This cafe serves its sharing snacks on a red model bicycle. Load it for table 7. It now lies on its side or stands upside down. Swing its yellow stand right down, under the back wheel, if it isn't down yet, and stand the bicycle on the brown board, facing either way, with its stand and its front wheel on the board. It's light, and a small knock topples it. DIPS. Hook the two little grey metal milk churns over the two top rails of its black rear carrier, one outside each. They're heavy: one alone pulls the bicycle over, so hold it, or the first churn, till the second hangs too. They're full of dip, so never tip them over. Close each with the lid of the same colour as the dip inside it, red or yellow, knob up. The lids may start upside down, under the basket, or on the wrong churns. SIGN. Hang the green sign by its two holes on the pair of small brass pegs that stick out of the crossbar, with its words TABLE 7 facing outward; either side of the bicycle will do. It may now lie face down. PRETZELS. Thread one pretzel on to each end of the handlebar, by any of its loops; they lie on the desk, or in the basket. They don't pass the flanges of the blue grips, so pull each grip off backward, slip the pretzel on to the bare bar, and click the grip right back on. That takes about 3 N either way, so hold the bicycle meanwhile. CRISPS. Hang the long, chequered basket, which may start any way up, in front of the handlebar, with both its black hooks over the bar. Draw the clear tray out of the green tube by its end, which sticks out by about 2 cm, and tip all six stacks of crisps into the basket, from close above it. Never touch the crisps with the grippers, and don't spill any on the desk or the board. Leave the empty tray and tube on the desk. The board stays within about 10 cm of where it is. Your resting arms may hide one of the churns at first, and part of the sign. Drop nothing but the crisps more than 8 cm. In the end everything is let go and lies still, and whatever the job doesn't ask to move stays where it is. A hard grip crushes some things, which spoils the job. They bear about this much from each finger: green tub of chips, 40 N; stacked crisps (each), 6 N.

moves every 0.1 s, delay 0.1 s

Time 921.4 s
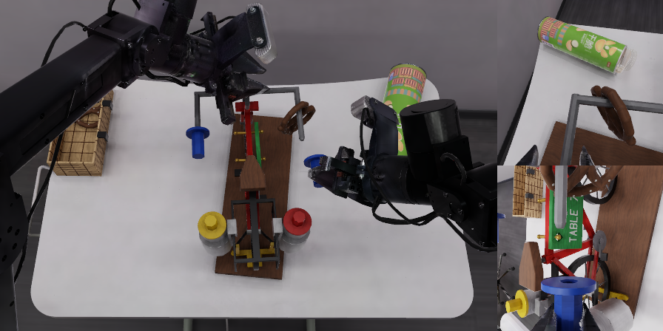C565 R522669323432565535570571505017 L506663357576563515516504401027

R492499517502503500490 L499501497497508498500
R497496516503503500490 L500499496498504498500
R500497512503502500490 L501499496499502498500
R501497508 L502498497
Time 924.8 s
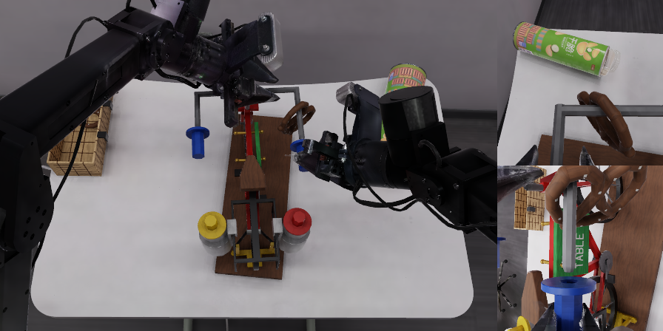C565 R518670329433564537570571504017 L511667356579561505505501400027

R500499502 L502506504
L501506503
L501506503
L501506502
L500506502
L500506502
L500506502
L500506502
L500506502
L500506502
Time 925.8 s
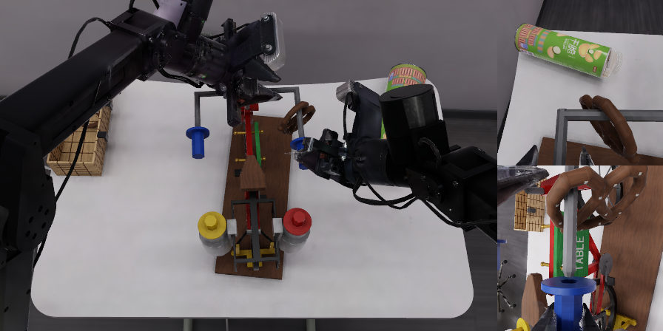C565 R518670330433564538570571505017 L512668357579561505506501400027

L500506502
L501505501
L501503501
L500501501
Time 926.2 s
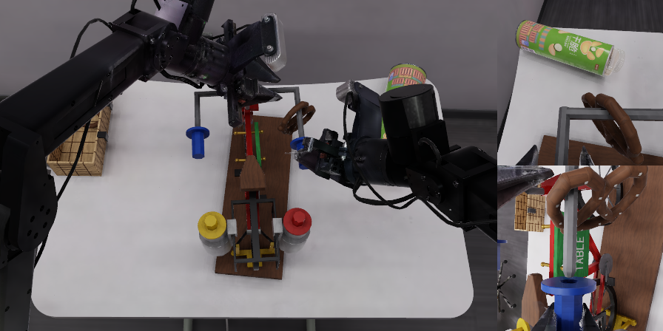C565 R518670330433564538570571505017 L512669357579562506507501400027

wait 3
R500500501
hold
R500500502
R500500503
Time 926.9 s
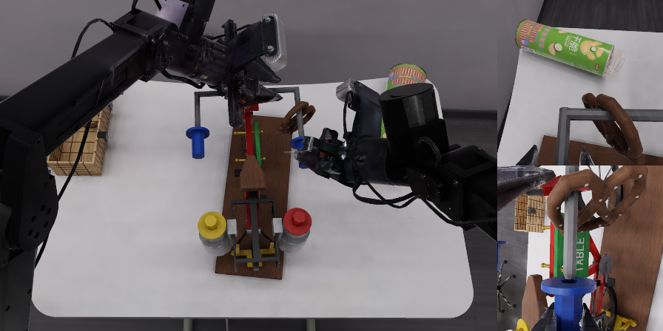C565 R518670330433564538570571505017 L512669357578562506507501400027

R500500503
R500500503
R500500502
R500501502
